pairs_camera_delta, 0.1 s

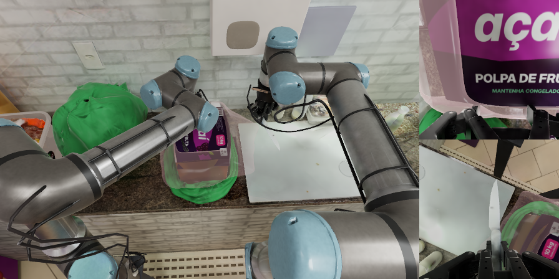R 184 -76 870, 1 57 82, -89 38 -25, 18. L -145 -44 972, -27 56 79, 8 83 -56, 70. Camera 981, 0 -56 -83

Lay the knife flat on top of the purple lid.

R: position x=+0 y=+0 z=+0 rotation rx=+0.0 ry=+0.1 rz=+0.0 grip=-18 | L: position x=+6 y=+2 z=+0 rotation rx=-0.1 ry=+0.2 rz=+0.3 grip=-1
